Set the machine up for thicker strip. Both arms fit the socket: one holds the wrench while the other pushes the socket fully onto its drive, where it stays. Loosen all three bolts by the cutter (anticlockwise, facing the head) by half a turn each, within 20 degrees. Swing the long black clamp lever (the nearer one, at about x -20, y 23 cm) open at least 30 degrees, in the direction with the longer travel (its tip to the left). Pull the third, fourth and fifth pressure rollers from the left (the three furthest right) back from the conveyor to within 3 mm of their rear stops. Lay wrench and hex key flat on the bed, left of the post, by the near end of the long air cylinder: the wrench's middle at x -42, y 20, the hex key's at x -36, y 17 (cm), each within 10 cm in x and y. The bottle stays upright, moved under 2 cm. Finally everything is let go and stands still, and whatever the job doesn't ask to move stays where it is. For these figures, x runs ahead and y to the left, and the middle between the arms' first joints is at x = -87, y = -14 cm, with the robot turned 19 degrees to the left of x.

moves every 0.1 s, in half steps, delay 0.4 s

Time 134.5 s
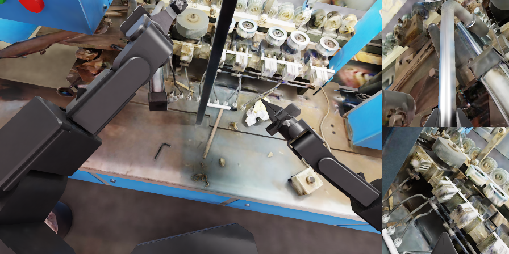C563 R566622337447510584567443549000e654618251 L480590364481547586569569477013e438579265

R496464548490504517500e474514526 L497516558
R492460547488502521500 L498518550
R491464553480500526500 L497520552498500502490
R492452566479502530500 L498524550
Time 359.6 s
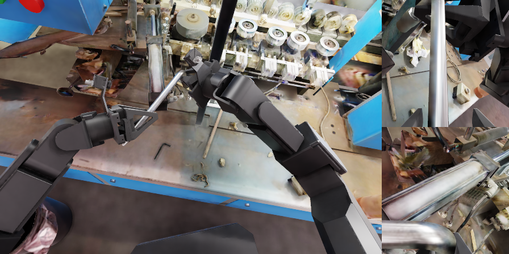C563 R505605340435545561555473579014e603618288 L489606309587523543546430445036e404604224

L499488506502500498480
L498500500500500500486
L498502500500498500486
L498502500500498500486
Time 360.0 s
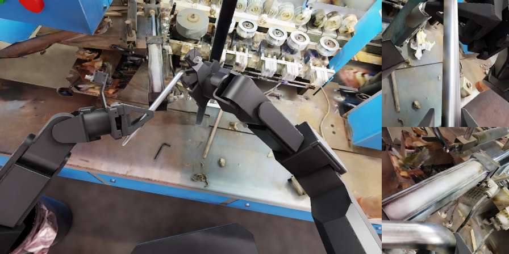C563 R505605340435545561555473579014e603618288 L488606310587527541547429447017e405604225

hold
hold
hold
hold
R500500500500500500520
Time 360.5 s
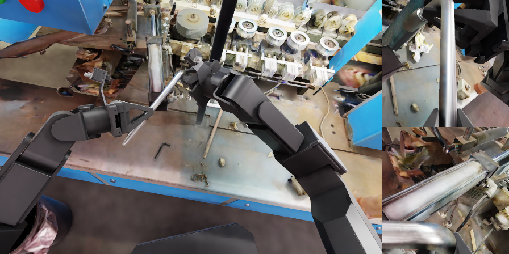C563 R505605340435545561555473579014e603618288 L488605311587527541547429447014e405604226

R500500498500500500520
R502498496500500500524
R505502494500500500509 L500492498
R518490480 L500494498
R529484466 L502494498
R531482465 L500496500
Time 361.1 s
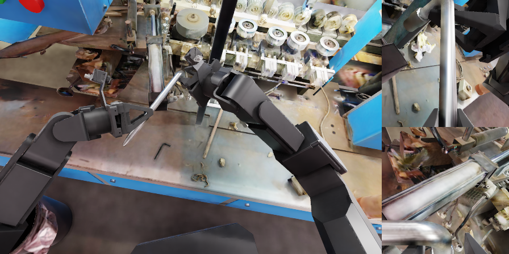C563 R505605340435545561555473579033e603618288 L488607311587527542547428449014e405605226

R530492475 L500496500
R524504478 L500494500
R522510482 L500494500
R519512486 L500494500
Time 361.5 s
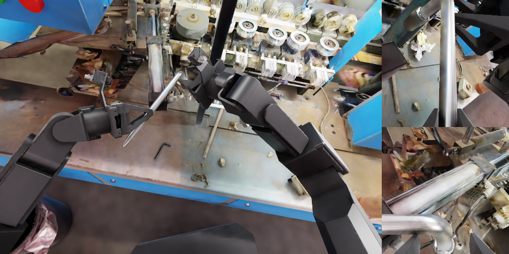C563 R507601337434544562555472579039e605618288 L488607311587527542547428449014e405605226

R519514488 L500494500
R517516487 L500494500
R517516487 L500494500
R517516489 L500496500
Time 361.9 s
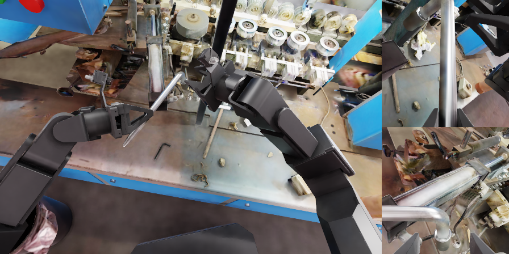C563 R511597333434542562555472578039e608617287 L488607311587528541547428449014e405605226

R515520493
R510522495
R508526497494500497500
R508526499494500497500
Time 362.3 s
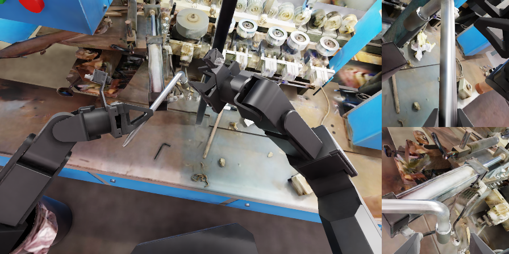C563 R512595331434542562555472578039e609617286 L488607311587527542547428449014e405605226

R508526499
R510526501494500495500
R506524499
R504516500
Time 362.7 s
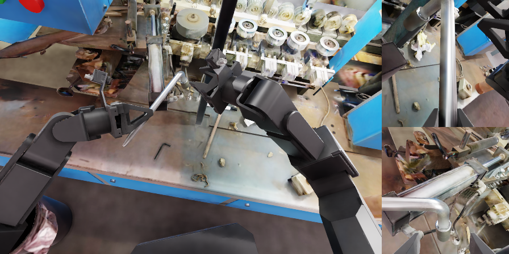C563 R513595331433542562555472578039e610617286 L488607311587527542547428449014e405605226

R500510500
R500506500
hold
hold
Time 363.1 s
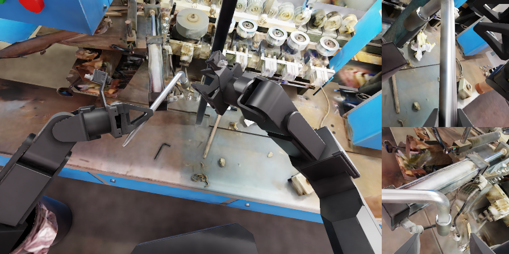C563 R514597331434544561555473579039e611617286 L488607311587527542547428449014e405605226

R530506501493504507492
R560510501487508515492
R578510505486510517495
R574504503488508517492 L506488499496492504490
R570498498488508517492 L510476497491484505490e502504502
R570502498488508517500 L517466487493484505490e504504502
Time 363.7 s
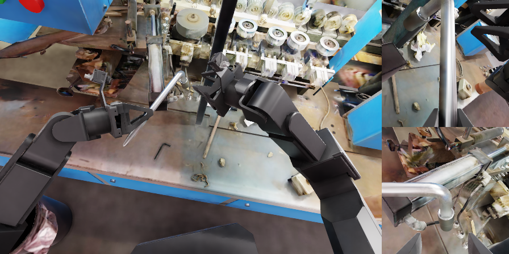C563 R517599331433545560556478580034e613619284 L488607311587527542547428448014e405605226

R572502500488508517493 L525464486496484502490
R572504500486508517492 L535474485492486503490
R572502502488510517495e536524457 L537470485494488503490
R572502506486510517494e532524457 L537464485494488503490e521506536
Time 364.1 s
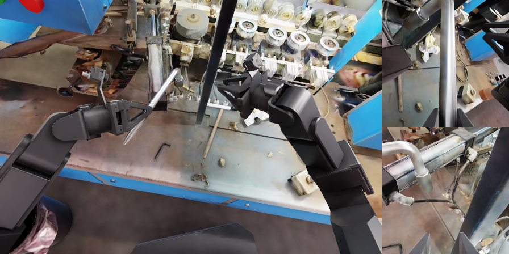C563 R532602331432544559563493578023e624624276 L487604312581532549554427457014e405604226

R570504506484508521494 L537468487490486503490e530514547
R563502510489510515500 L537468491496490502490
R560504525484512517500 L536468497496486504490
R551504535478512524500 L527466508492478503490e544494566
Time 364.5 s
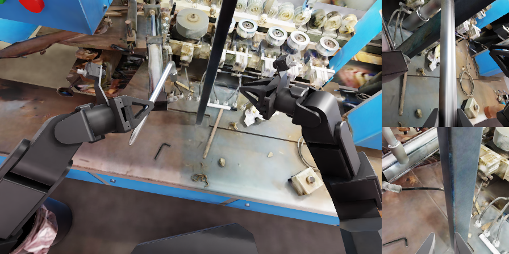C563 R546603332430542558567509574013e633627268 L488599311571538559563427471014e405601228

R545504560474516526500 L537466517492480501490e557498577
R530504569472514526500 L544466526496482502490
R507496579474512526492 L532480543496482504490
R488478585478512526492 L518488564498480502490
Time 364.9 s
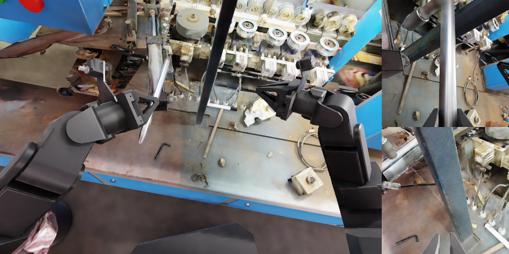C563 R556604332427539556567526570008e637630262 L491594311560545566568428487014e410601236

R486474563486508519500 L511510553494486499490e541502540
R483480561484506519500 L511518559494486501490
R480482568480508520500 L510518569494484499490
R476478566484508519500 L514520566492486499490
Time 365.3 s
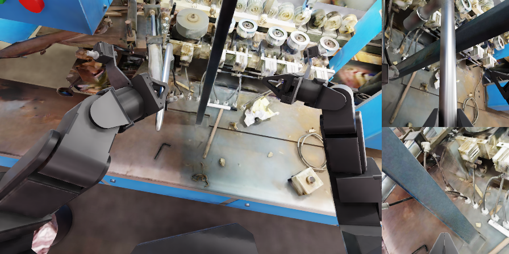C563 R562606344426538556567549556000e634631264 L496586316550547573570429498014e419598248

R472478564484506519500 L512516565494488501490
R472486570480506520500 L508514573498486504490
R472484564482506518500 L508514567496488502490
R464484561482506518500 L510522563494494503490
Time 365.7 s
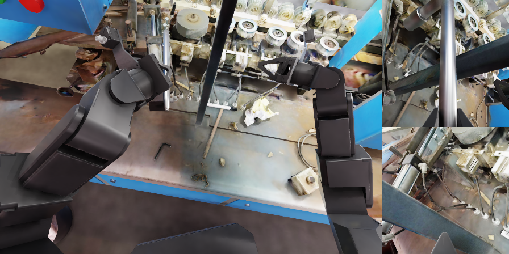C563 R559604356425536555563563545000e626630271 L497587327542547577570429506014e426598255

R460486565480506518500 L506522569495498506490
R459486557484504517500 L503518560495498506490
R451486552484504517500e434474536 L499524560495500508490
R447492551482506516500e431472534 L500528562497506510490
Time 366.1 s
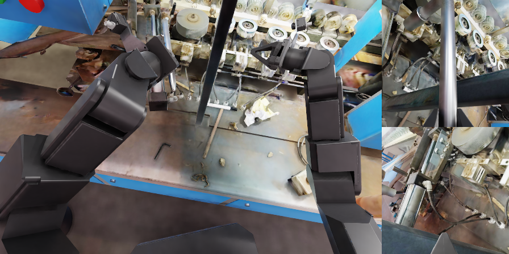C563 R555603366423534554557575535000e617626278 L498587339536547580569429511014e432596260

R443490549485506515500 L501526560495506510490
R440488545487504513500 L495528558495506510490
R441490549485506513500 L495528560497510512490
R436494546485504513500 L495530560495510512490
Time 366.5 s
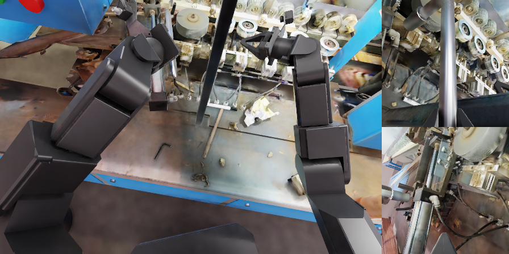C563 R547603376421532553549584523000e608622284 L498588349537548579572431508014e434592262

R428492542485502513500 L492532562495510512490
R430494542483502515500 L490530561495510512490
R434494542483504515500 L491530559495508512490
R455494526489502509500 L490534561495506512490e550488527
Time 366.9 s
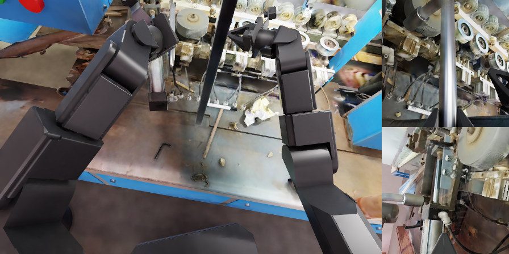C563 R537604384421530553543590513000e597617289 L498591359542550576576435501014e437588264

R477494508494500503500 L491538555495506510490e554492525
R496494502 L496534540494502501490
R496488502 L491532529494498501490
R494488501 L494528524
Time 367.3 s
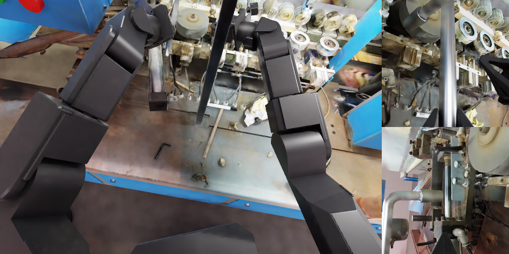C563 R526604391419528552535593504000e587608294 L497594369546553571580441492014e442583267

R494486501 L504528520
R498488502 L507526513
R500488502 L507524509
R500488502 L505524509
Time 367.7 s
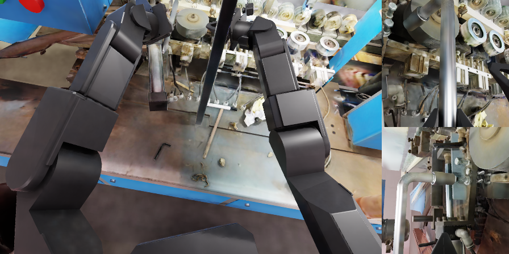C563 R524605392419529551535594502000e585606294 L496598376547555569581442491014e448583270

R498496502 L507528511
L507532511
L507532511
L505530509
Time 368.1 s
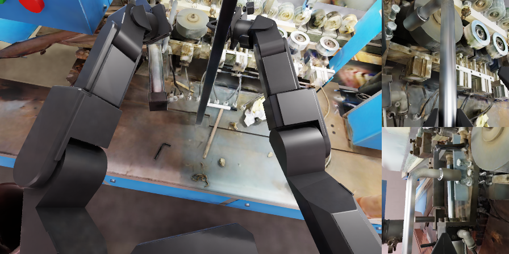C563 R524604392419529551534594502000e585605294 L495600378547554569581442491014e451583271

L506528505
L506524503
L508522501
L508520501
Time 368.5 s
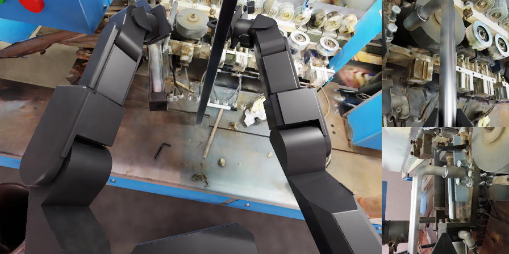C563 R524604392419529551534594502000e585605294 L496602380547554569581442491014e453583272

L508520501
L508520501
L510516499
L504512498
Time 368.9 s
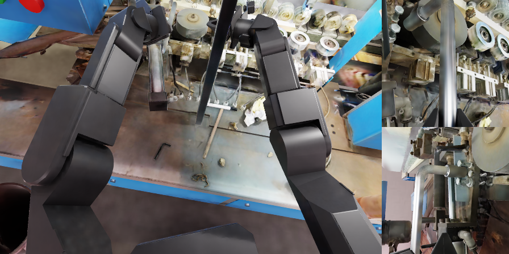C563 R524604392419529551534594502000e585605294 L495603381547554570581442491014e453583272

L498506500
hold
hold
hold
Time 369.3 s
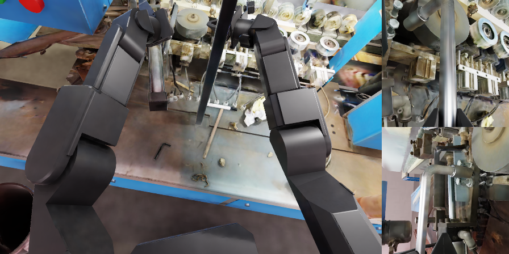C563 R524604392419529551534594502000e585605294 L496605380546556569581443492014e454583272

L494502503502500502490
L490506505502502504490
L486508505
L486508505
L492504503500502502490
L494502503
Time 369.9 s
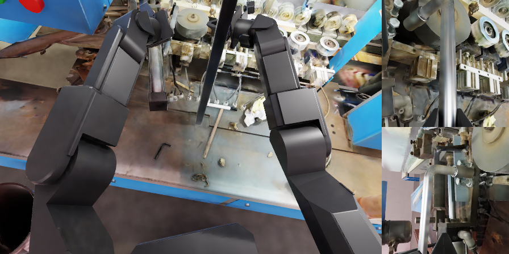C563 R524604392419529551534594502000e585605294 L496606381546556569582444491014e454583272

L494500503
L494496501
L492498501
L490498501
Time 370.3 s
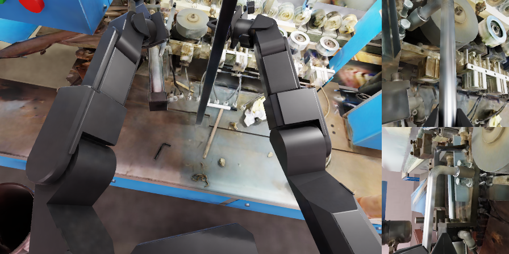C563 R524604392419529551534594502000e585605294 L493608381546557568583445490014e455583272

L488498503
L488498503
L486498503
L488498501
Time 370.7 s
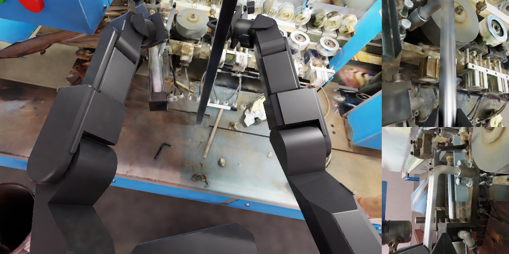C563 R524604392419529551534594502000e585605294 L493608382546557568583445489014e455583273

L488500501
L486500501
L486500503
L486502503
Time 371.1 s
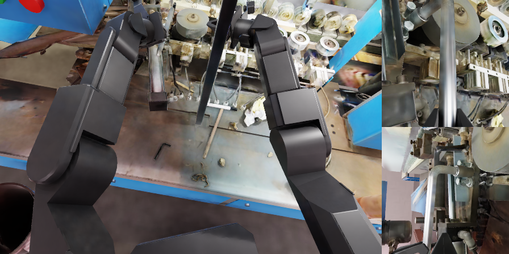C563 R524604392419529551534594502000e585605294 L492608382546557568583445489014e455583273

L488500501
L490500499
L492500499
L490502501
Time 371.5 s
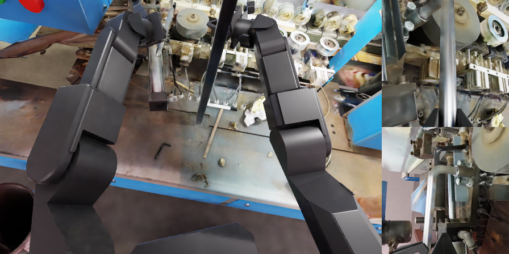C563 R524604392419529551534594502000e585605294 L491608382547557568583445489014e455583273

L492502501
L492500499
L492500499
L494502499
L492502501
L494502501
L494502499
L494502499
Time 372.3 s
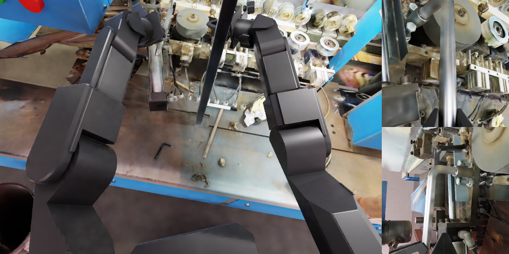C563 R524604392419529551534594502000e584605294 L491608382546557568583445489014e455582273

L496500500
L496502500
L496502500
L496500500
L496500500
L496500500
L496502500
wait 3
L502502500
L506504501500496500490
L510506499500492498490
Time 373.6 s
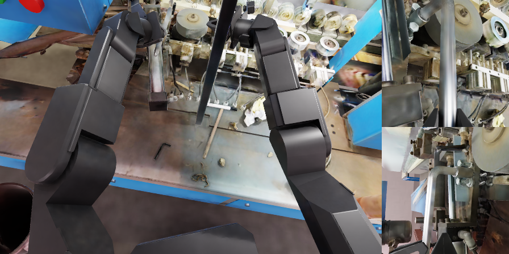C563 R524604392419529551534594502000e584605294 L490608382546557568583445490014e455583272

L516506497502490498490
L518504498504488498490
L522502496504488500490
L522504496504490500490
L522504498504490500490
L522504500504488500490
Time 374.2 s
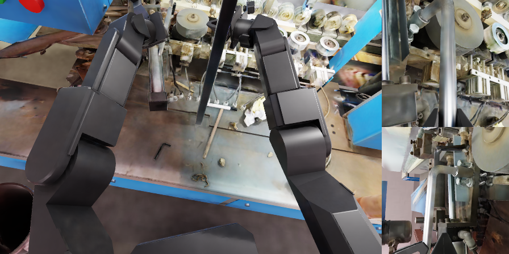C563 R524604392419529551534594502000e584605294 L492608382542556572583445495014e454584272

L526504498504486500490
L530506499502486500490
L536506499502488498490
L538508501502488498490
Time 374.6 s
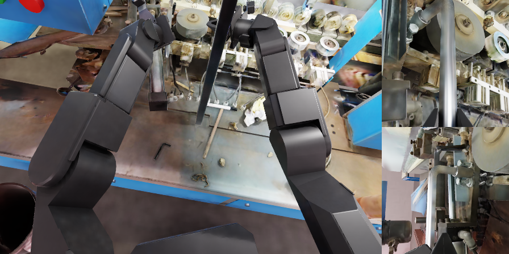C563 R524604392419529551534594502000e584605294 L495609382535554577583444502014e454587272

L534508501502492500490
L534508501502492500490
L536510503502488498490
L538510503502486498490
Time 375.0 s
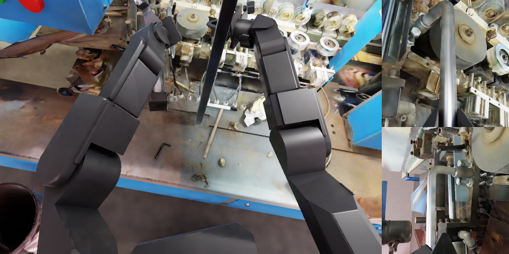C563 R524604392419529551534594502000e584605294 L497608382525551582582443510014e456589273

L532510503502492500490
L530510505502490500490
L532510505502486498490
L535510507502486498490
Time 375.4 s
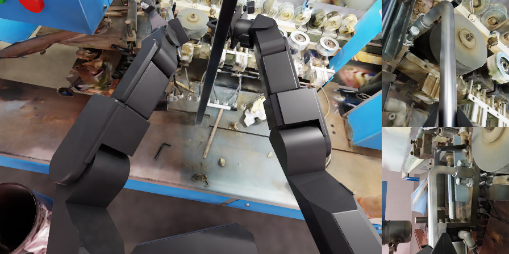C563 R524604392419529551534594502000e584605294 L500609383518550585580442517014e460590274

L532508507502488498490
L530510507502488498490
L527508508502490498490
L527508508500490498490
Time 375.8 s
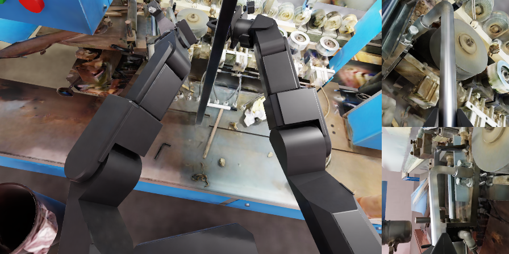C563 R524604392419529551534594502000e584605294 L503609384509548587578442523014e465591275

L527510508500490498490
L524516504498492498490
L518516504
L516512501
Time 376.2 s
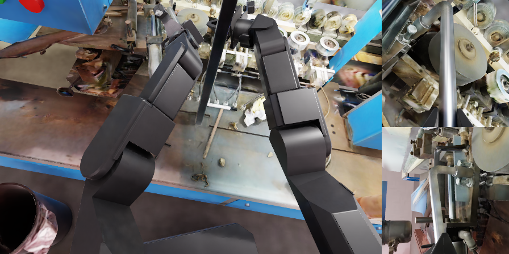C563 R524604392419529551534594502000e584605294 L506610385502546589575440529014e471592276

L514514501
L514512499
L512512499
L512510499
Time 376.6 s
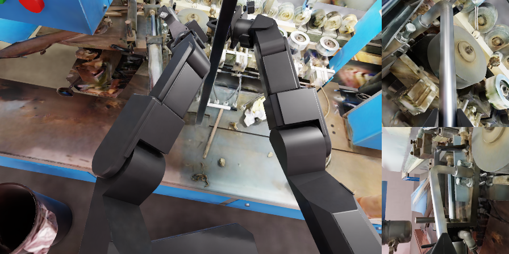C563 R524604392419529551534594502000e584605294 L508610386498545589573439532014e475592277

L514508499
L514508499
L514508499
L510506499500504502490
L506506499500508504490
L502500496501510506490
L496496496503510506490
L498494496505510509490
L498492496505510510490
L502494496503510512490
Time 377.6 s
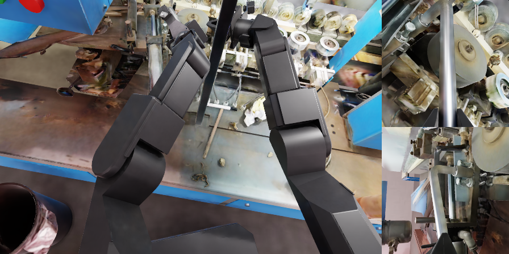C563 R524604392419529551534594502000e584605294 L507610386499546589573440532014e475592277

L506494499503510512490
L508488499503510508490
L510482499502510504490
L512476499502510500490
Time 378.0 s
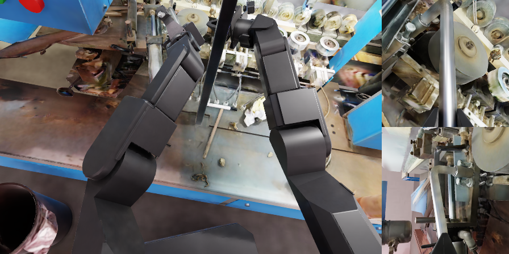C563 R524604392419529551534594502000e584605294 L506611385502545589577443527014e471593276

L516474499504510498490
L518476500504510498490
L518476500506508501490e496482500
L520476500506506501490e500482502
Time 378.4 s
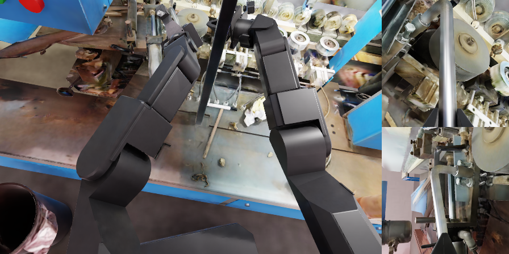C563 R524604392419529551534594502000e584605294 L506611384505546588580445524014e469592276

L520478500506506503490
L522478500506506503490
L522478500506506503490
L522478500506504501490
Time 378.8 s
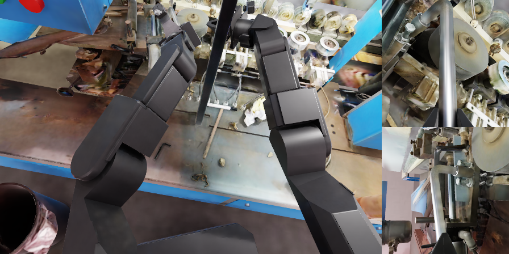C563 R524604392419529551534594502000e584605294 L505611384507547588580444523014e467591275

L522478500506504501490
L524478500506506503490
L524480498506506503490
L524478498506506503490
L522478500506506501490
L522478500506506501490
L522478498504504500490
L522480498504504502490
L522480500504506502490
L518482500
L512486501
L506496499
L506504499
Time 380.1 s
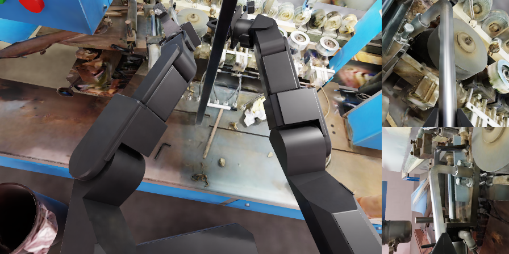C563 R524604392419529551534594502000e584605294 L505610384508546588580445522014e467591275

L504502500
L504502500
hold
hold
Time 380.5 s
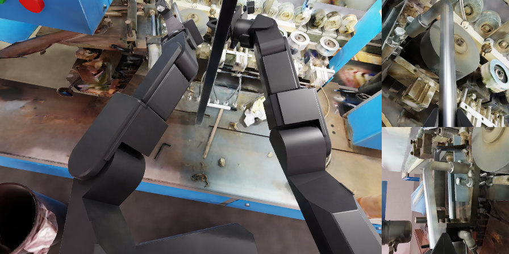C563 R524604392419529551534594502000e584605294 L507608384509545589581445519014e467590276

L496502502
L496502502
hold
hold
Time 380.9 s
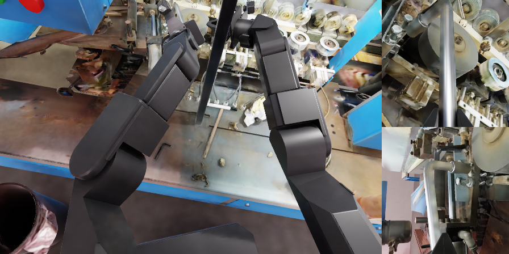C563 R524604392419529551534594502000e584605294 L508608384510545589581445519014e467590276

hold
hold
L496488498500504498490
L490476495498508496490
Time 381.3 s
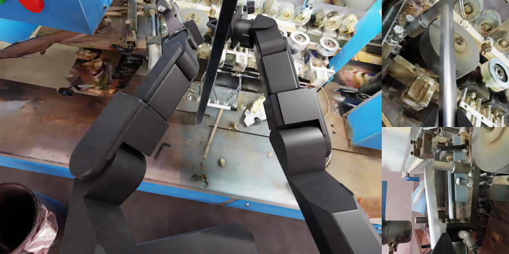C563 R524604392419529551534594502000e584605294 L507608384509545589581445520014e467589276

L482466494500508496490
L470460493500508496490
L465468493498510496490
L465476491499510494490
L461484488499512494490
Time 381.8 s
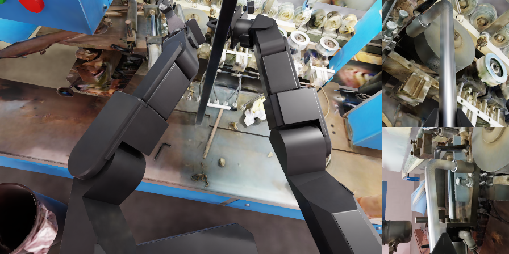C563 R524604392419529551534594502000e584605294 L509606383513546588581445517014e466588275

L457488486499514494490
L451490486499512494490
L455492488499510494490
L467494489498508496490
